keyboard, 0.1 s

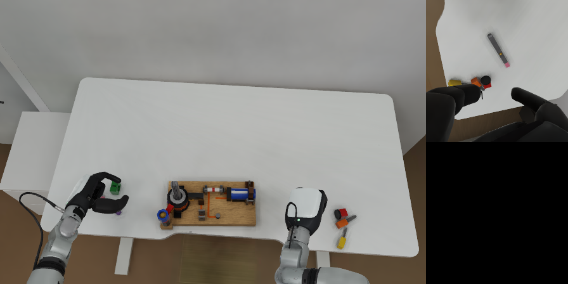R 260 1022 314, 40 87 31, -9 -30 95, 36, tips -10 85 193, -12 139 196, -17 98 120, -37 101 116, -58 103 121. L -272 1037 374, 70 63 34, -46 3 89, 47, tips -6 72 201, -4 134 206, 5 92 124, 26 97 121, 46 101 126. Camera 1193, 0 89 45, 100 0 0

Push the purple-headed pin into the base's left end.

R> z4 L> a8 f9 s5 q3 j1 x2
